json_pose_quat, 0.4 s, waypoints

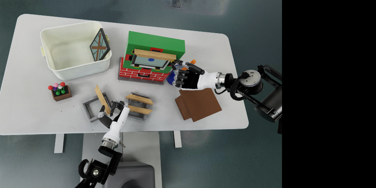R 498 -56 232, 74 67 11, 14 2 -99, 25, tips -64 122 175, -73 169 192, -67 123 143, -86 121 132, -107 126 124. L 364 169 85, 68 49 -54, 52 -85 -11, 32, tips 31 112 191, 33 180 200, 40 128 150, 61 130 141, 82 136 135. Camera 195 170 748, 31 -19 -93, 0 -98 20
{"right": {"position": [0.498, -0.056, 0.232], "rotation": [0.669, -0.618, 0.246, -0.331], "gripper": 0.025, "thumb": [-0.064, 0.122, 0.175], "index": [-0.073, 0.169, 0.192], "middle": [-0.067, 0.123, 0.143], "ring": [-0.086, 0.121, 0.132], "little": [-0.107, 0.126, 0.124]}, "left": {"position": [0.364, 0.169, 0.085], "rotation": [0.178, -0.852, -0.212, -0.445], "gripper": 0.032, "thumb": [0.031, 0.112, 0.191], "index": [0.033, 0.180, 0.200], "middle": [0.040, 0.128, 0.150], "ring": [0.061, 0.130, 0.141], "little": [0.082, 0.136, 0.135]}}

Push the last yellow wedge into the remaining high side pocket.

{"right": {"position": [0.498, -0.058, 0.229], "gripper": 0.030, "thumb": [-0.064, 0.123, 0.175], "index": [-0.073, 0.168, 0.192]}, "left": {"rotation": [0.178, -0.852, -0.213, -0.445], "gripper": 0.038, "thumb": [0.031, 0.113, 0.191]}}
